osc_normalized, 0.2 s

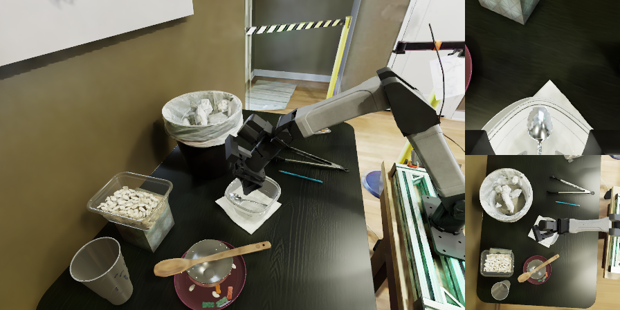R 528 64 100, 53 24 -81, 44 -90 3, 30. Camera 346 560 637, 33 -72 -61, -92 -39 -4

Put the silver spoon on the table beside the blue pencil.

[-0.010, 0.002, -0.035, 0.001, 0.013, 0.000, 0.19]
